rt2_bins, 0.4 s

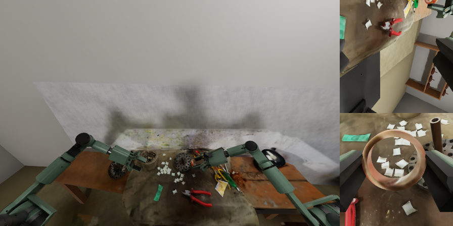R 518 -168 160, 10 79 -61, 97 -21 -11, 50. L 476 153 202, -13 -88 -46, 9 -47 88, 73. Base. Camera 98 0 805, 85 0 -53, 0 -100 1

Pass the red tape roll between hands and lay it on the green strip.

0 103 187 145 202 100 133 171 128 71 124 73 174 135 0 128 128 128
